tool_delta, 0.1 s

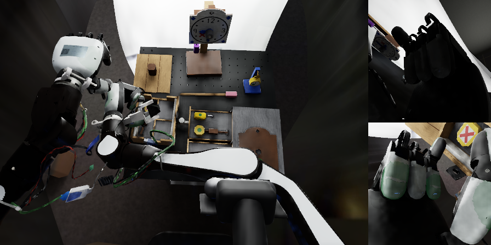R -121 704 328, 32 92 23, 45 7 -89, 39, tips 40 103 69, 43 42 78, 23 76 1, 39 72 -12, 53 71 -25. L -192 536 344, 57 76 32, -3 -37 93, 33, tips 33 -102 76, 36 -46 84, 15 -76 10, 30 -76 -4, 44 -76 -15. Camera 784, 0 93 36, 100 0 0

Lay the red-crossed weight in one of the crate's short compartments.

R515521478500490506507i500500500 L502500498500500500497t500500500i500501500
